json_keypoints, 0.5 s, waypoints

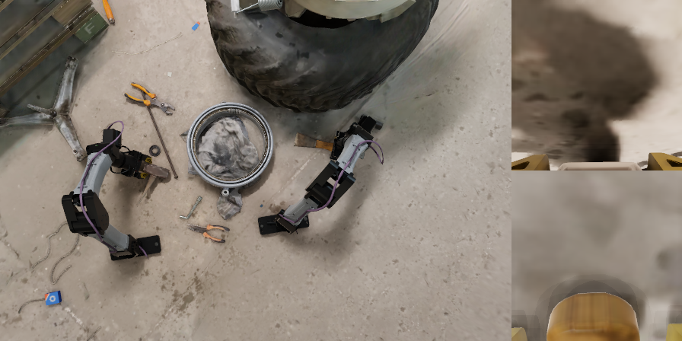R 259 -560 19, 5 13 -99, -92 40 1, 59. L 307 203 34, -20 -42 -88, 89 -46 2, 41. Camera 111 -217 1361, 8 -1 -100, -17 -99 -1
{"right": {"points": [253.4, -575.8, 138.0, 295.8, -575.7, 19.0, 223.2, -543.9, 19.5]}, "left": {"points": [330.3, 253.6, 139.9, 333.4, 188.7, 34.6, 279.7, 216.8, 33.1]}}

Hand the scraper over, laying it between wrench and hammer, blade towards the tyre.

{"right": {"points": [256.7, -574.4, 129.2, 297.6, -572.0, 9.8, 225.7, -541.3, 11.4]}, "left": {"points": [327.1, 253.6, 118.5, 308.1, 199.7, 12.5, 290.5, 209.2, 12.7]}}
